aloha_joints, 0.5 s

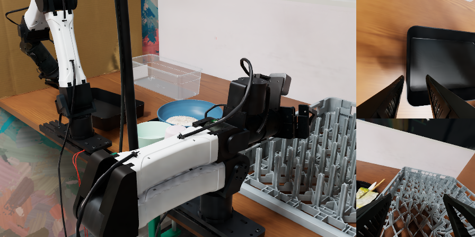R joints -1 0 1 -6 -4 -12, 242 -250 190, 100 2 -9, 3 -98 20, 94. L joints 81 103 63 -49 32 70, 128 544 74, 51 -6 -86, 14 -98 15, 41. Camera -522 -701 546, 63 67 -40, 73 -68 -1
[1.417, 1.806, 1.098, -0.857, 0.550, 1.221, 0.44, -0.024, 0.008, 0.012, -0.101, -0.063, -0.207, 1.00]

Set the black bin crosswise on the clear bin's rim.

[1.445, 1.861, 1.154, -0.879, 0.590, 1.262, 0.42, -0.024, 0.008, 0.012, -0.101, -0.063, -0.207, 1.00]
